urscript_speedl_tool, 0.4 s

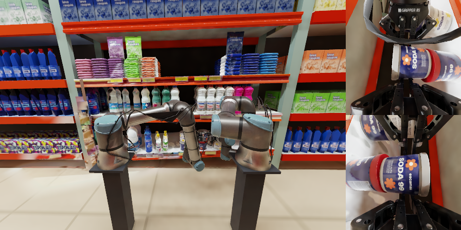R 349 504 1161, -26 22 94, -4 -98 21, 16. L 230 501 1141, 38 17 91, 4 98 -20, 15. Camera 277, -1 25 97, 100 2 0

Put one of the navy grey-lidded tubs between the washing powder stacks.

speedl(in_tool([0.010, 0.000, -0.001, 0.00, 0.00, 0.00]), a=5) # right
rq_move(211) # right
speedl(in_tool([0.007, -0.002, 0.003, 0.00, 0.00, 0.00]), a=5) # left
rq_move(210) # left
